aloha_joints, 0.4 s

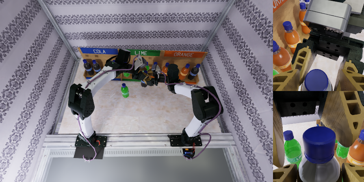R joints 15 101 54 32 -59 -13, 384 -55 186, 25 96 -14, 97 -26 -1, 54. L joints -28 110 96 -25 48 30, 382 -54 232, 8 -90 -44, -99 -10 3, 49. Camera -104 1 848, 49 1 -87, 0 -100 -1
[-0.483, 1.919, 1.667, -0.434, 0.837, 0.528, 0.51, 0.255, 1.766, 0.937, 0.562, -1.031, -0.228, 0.56]

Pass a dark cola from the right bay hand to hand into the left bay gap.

[-0.485, 1.925, 1.669, -0.432, 0.820, 0.523, 0.00, 0.255, 1.766, 0.937, 0.562, -1.036, -0.228, 0.14]
